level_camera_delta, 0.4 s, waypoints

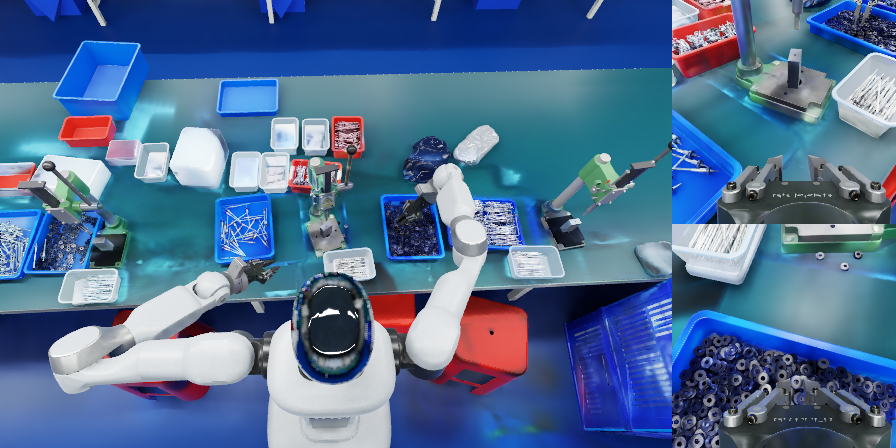R 283 1356 724, -47 87 -17, -33 0 94, 13. L -188 1270 509, 51 67 54, 73 0 -69, 27. Camera 1407, 2 88 47, 100 -2 0

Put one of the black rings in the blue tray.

R503505501500500500487 L500500500500500500501
